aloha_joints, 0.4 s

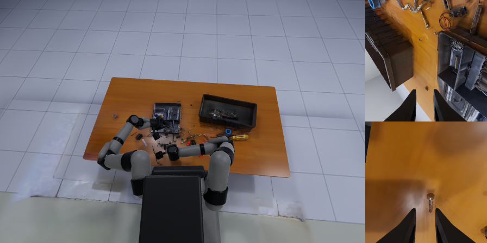R joints -39 16 -90 -114 -33 80 -65, 255 58 22, -2 -1 -100, 97 26 -2, 19. L joints -25 50 -32 -96 -73 -56 -1, 445 99 122, 18 -79 -58, 7 60 -80, 17. Camera -160 -28 1261, 48 2 -87, -1 -100 -2
[-0.442, 0.866, -0.559, -1.683, -1.276, -0.981, -0.009, 0.19, -0.673, 0.274, -1.579, -1.986, -0.571, 1.401, -1.126, 0.21]

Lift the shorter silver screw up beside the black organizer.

[-0.395, 0.891, -0.524, -1.694, -1.310, -0.972, 0.116, 0.22, -0.675, 0.269, -1.578, -1.973, -0.543, 1.391, -1.085, 0.22]
